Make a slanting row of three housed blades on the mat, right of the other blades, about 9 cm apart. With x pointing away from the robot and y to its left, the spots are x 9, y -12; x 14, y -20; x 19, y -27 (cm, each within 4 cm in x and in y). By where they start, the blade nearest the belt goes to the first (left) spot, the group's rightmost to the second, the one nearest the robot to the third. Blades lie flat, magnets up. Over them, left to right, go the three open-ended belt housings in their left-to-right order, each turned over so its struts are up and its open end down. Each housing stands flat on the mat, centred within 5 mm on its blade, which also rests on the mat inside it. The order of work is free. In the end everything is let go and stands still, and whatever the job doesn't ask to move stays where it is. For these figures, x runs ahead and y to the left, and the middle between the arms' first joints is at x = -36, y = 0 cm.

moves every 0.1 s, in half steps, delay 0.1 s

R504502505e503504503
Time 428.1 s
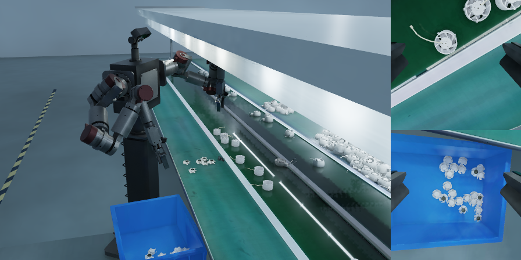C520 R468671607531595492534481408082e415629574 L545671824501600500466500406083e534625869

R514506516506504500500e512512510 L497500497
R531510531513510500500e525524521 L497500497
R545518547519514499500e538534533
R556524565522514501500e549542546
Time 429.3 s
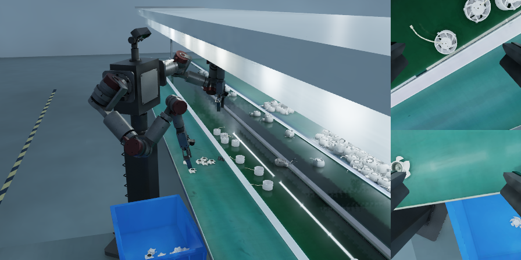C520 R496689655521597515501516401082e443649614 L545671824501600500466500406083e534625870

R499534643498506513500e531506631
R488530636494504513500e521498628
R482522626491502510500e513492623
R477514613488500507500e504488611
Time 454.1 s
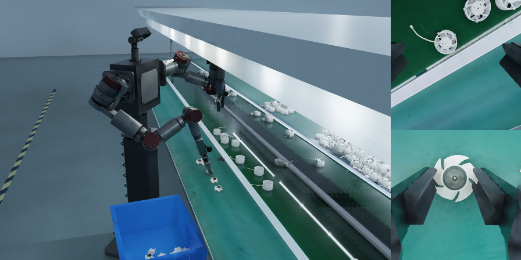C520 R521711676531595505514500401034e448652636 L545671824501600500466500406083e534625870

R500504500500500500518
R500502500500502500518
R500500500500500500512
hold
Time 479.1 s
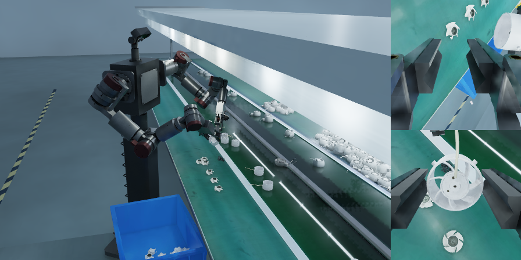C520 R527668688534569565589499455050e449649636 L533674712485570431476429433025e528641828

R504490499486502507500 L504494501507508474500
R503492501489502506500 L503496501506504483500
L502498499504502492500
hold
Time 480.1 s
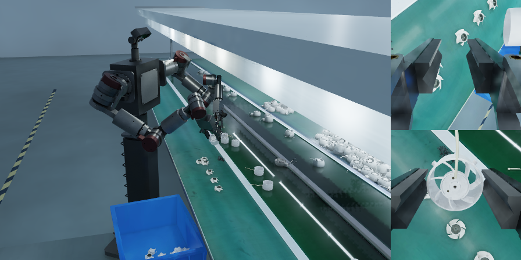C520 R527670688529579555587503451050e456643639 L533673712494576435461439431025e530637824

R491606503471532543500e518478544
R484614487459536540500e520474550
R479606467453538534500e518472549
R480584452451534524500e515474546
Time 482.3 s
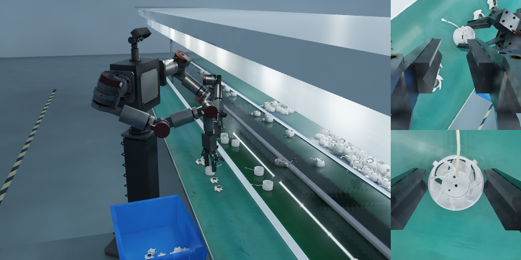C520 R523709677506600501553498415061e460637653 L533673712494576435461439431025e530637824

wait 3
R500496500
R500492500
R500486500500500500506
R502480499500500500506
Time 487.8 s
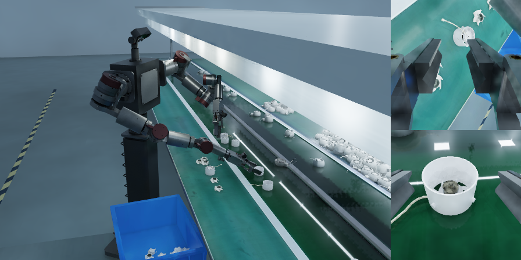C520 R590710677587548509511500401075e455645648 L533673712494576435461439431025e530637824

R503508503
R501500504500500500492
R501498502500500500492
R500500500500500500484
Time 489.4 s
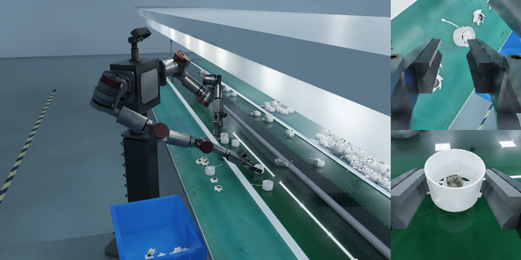C520 R590707679587548510511500401051e454646648 L533673712494576435461439431025e530637824

R489482493
R490482495
R492480496e484514502
R495486498e487510505
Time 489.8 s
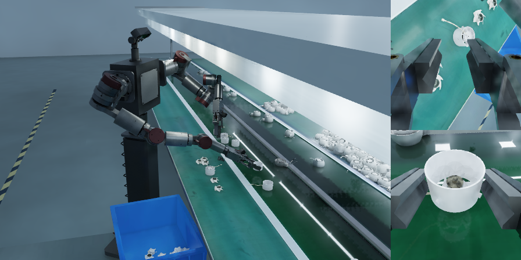C520 R588703678587548509511499401051e451649646 L533673712494576435461439431025e530637824

R494494500
R496496499
hold
hold
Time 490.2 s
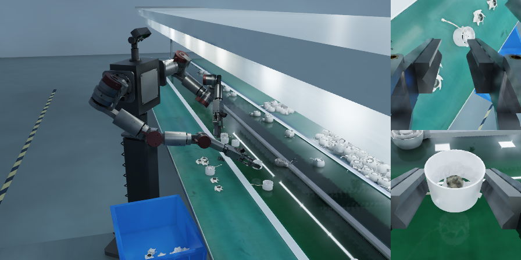C520 R587701678587548510511499401051e450650646 L533673712494576435461439431025e530637824

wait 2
Re502498499
R499496503497498503490e504498499
R497492503494494507490e507494495
R493486505493492509490e508494493
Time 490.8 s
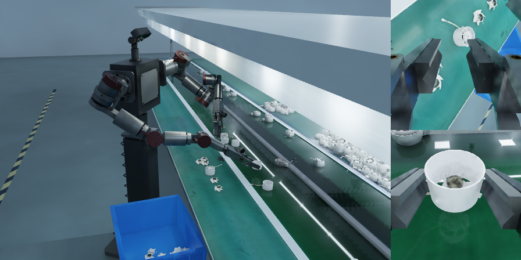C520 R587702678586550510513498401051e450650646 L533673712494576435461439431025e530637824

R486484509491490512490e510492492
R480480516490486512490e513490489
R473476520487482516490e517486487
R465474526485478518490e519484487
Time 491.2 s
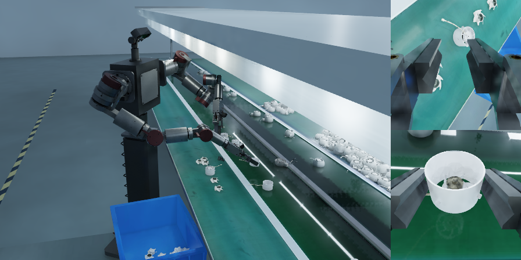C520 R583698681580559513523491403050e452648644 L533673712494576435461439431025e530637824

R454470532485474518490e516484486
R443468536485468516490e515484484
R431468538483464517490e515484484
R422468537483462517490e516482486
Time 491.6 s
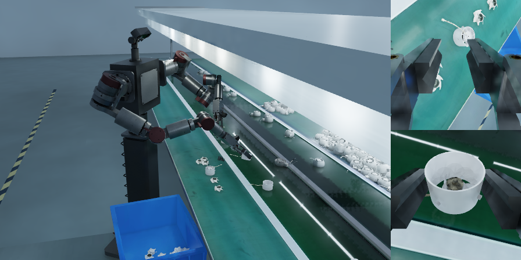C520 R571692688567571522545484412050e456645641 L533673712494576435461439431025e530637824

R414468533482458515490e516482486
R408468529482458515490e515482484
R406472522482458515490e514482486
R411474513483458511490e512484487
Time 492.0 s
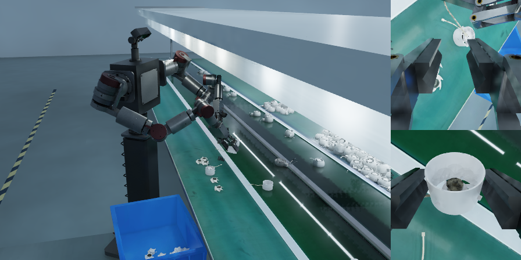C520 R549686696547583530576480438050e459641637 L533673712494576435461439431025e530637824

R417478507484464508490e510488486
R425482500486468507490e509488488
R437486495488472507490e508490493
R456490495491480505490e505492496
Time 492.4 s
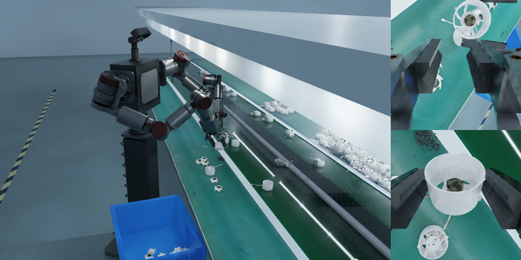C520 R534682696535588531589479460050e461638635 L533673712494576435461439431025e530637824

R475494496494490502490e503494497
R491498499e501498497
hold
hold
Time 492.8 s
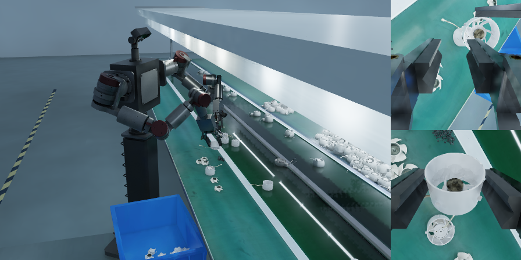C520 R530681696532590531592479467050e461638635 L533673712494576435461439431025e530637824

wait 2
R500500500500500500505 L499502496
L497504492
L497508486
Re494508519 L498510482
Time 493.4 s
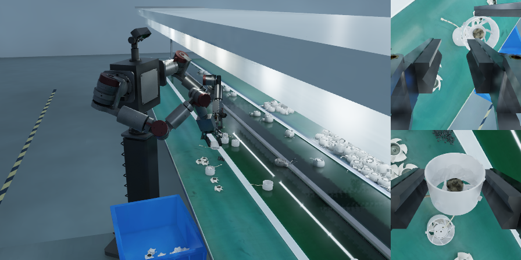C520 R530681696532590531592479467051e461638635 L533674710494576435461439431025e530637823

Re491510522 L497512480
R497502503 L496512478
L494512479
L494512479
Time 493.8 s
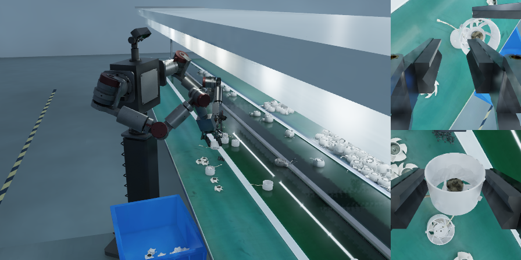C520 R530681696532590531592479467051e461639637 L532676706494576435461439431025e529637820

Re492510524 L496512478
Re493510526 L496512478
R497502503 L498514482
L496516484
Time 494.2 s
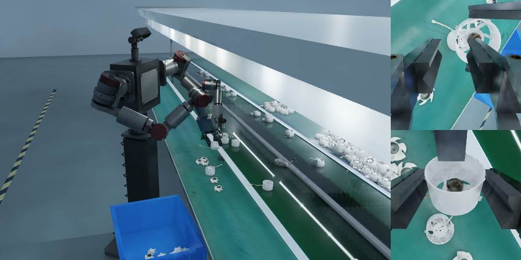C520 R530681695532590530592478467051e460639639 L531679702494576435461439431025e527638817

L498514488
L498510490
Re494506519 L499506496498502501495
Re495506517 L497502499498502501495
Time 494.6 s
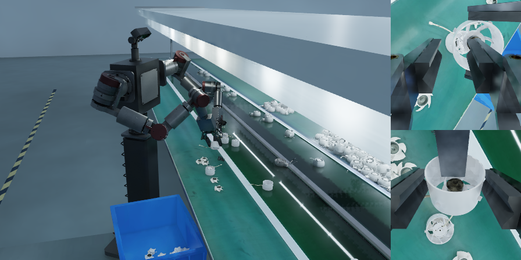C520 R530681695532590530592478467051e460640640 L531681699494576435461438432025e526638815

R497502503 L500502500500500500489
L500500500500500500489
L500500500500500500491
L500500500500500500494
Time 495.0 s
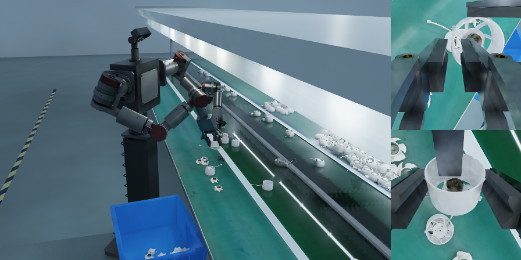C520 R530681695532590530592478466051e459640641 L531681699494576435460438432011e526638816

L500500500500500500495
L500500500500500500495
hold
hold
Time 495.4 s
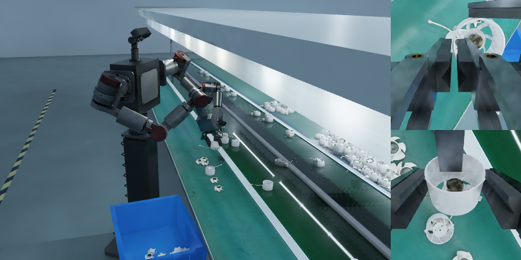C520 R530681695532590530592478466051e459640642 L531681699494576435461438432005e526638816

hold
R500500500500500500524 L500500500500500500505
R500500500500500500524
R502498499500500500515
hold
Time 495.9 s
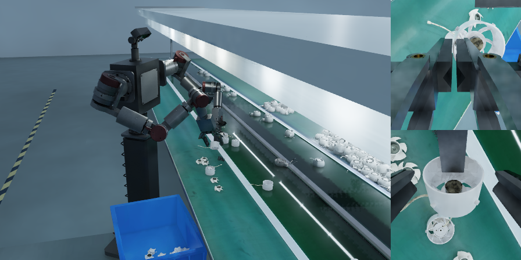C520 R530681695532590530592479467072e459640642 L531681699494576435460438432003e526638816

hold
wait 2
R499498498504500499500 L498500501501494504500
R497496497506498500500 L498498501501488508500
R495492491512496498500 L496498501504482516500
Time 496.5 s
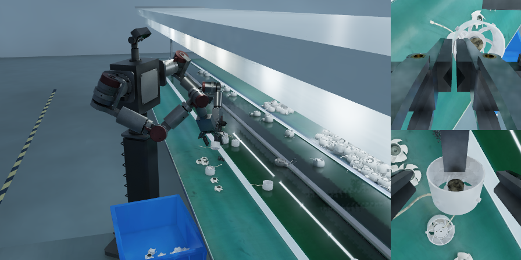C520 R529681696532589532592479467073e458641641 L531681700494576435465438430003e526638815

R495486491517496494500 L492500503504476522500
R494490489515498495500e474526488 L492498501502474523500
R494490489515498495500e476524492 L492500501504472522500
R495492493514498497500 L491498499504472522500
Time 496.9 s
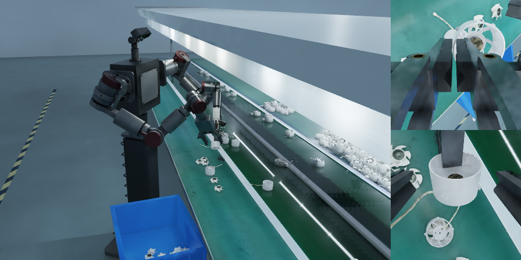C520 R528678694534584542592479468073e455645638 L530681700494577436490436424003e524640814

R495494493512498498500 L491496499502474523500
R497492492511498496500 L491496499502474523500
R497494492511498496500 L489498500502474523500
R497494492511498496500 L489498500502474523500
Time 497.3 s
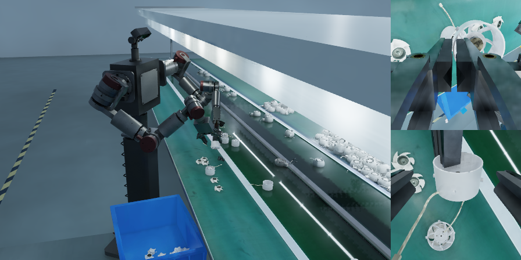C520 R528676693535579550592479468073e451648635 L529681700495577436518438424003e522641812

R497494492513498495500 L491496499502472523500
R498496494513498495500 L492496496502472523500
R498498494513500495500 L492496496502474523500
R498496494513498495500 L492494496502474523500e501496497
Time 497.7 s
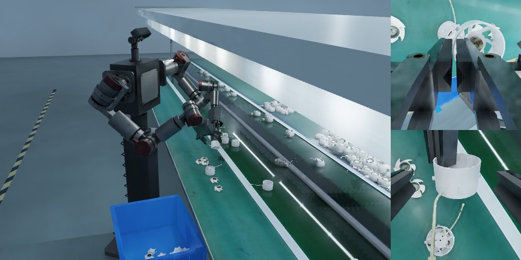C520 R527675692537573558592479468073e447651632 L527680700495577436545445430003e519643811

R495498493514498497500 L492494495503474525500e504494499
R497498492514498497500 L494494496502474523500
R498498494513498495500 L495492498501474521500
R499500496508500497500 L497494497500486513500
